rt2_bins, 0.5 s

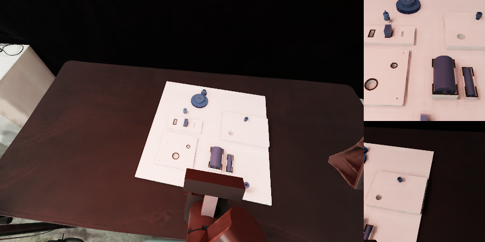R 331 -252 221, 75 1 -66, -1 -100 -2, 27. L 304 -17 71, 81 -14 -57, -17 -99 1, 26. Camera 225 38 528, 53 0 -85, 1 -100 1

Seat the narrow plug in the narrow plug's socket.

0 128 128 128 128 128 128 164 152 131 114 132 129 133 166
